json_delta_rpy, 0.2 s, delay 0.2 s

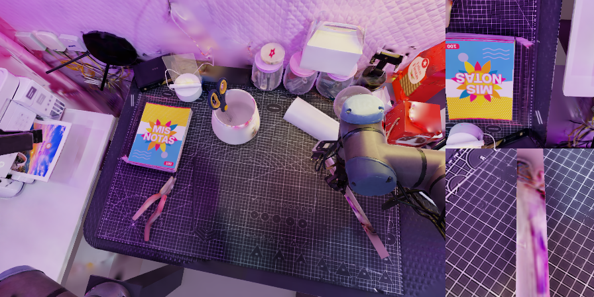R 445 -275 59, -30 -23 -93, -53 85 -4, 23. L 371 420 426, 50 2 -87, -1 100 2, 88. Camera 262 -8 820, 31 13 -94, 17 -98 -8

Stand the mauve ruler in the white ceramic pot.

{"right": {"position": {"x": 33.5, "y": 36.8, "z": 35.9}, "rotation": {"roll": -1.6, "pitch": -8.9, "yaw": -4.4}, "grip": 0.00}}
